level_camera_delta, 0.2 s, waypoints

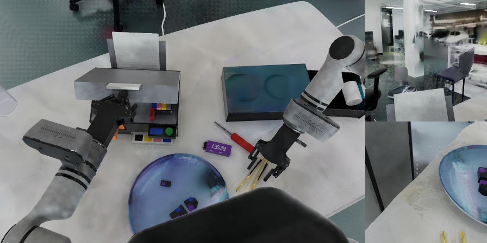R 192 667 178, -44 72 -54, -78 -1 62, 42. L -127 510 301, 29 20 93, 95 0 -30, 0. Camera 725, 0 91 42, 100 0 0

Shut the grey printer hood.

R500500500500500500501 L497513493500499500500
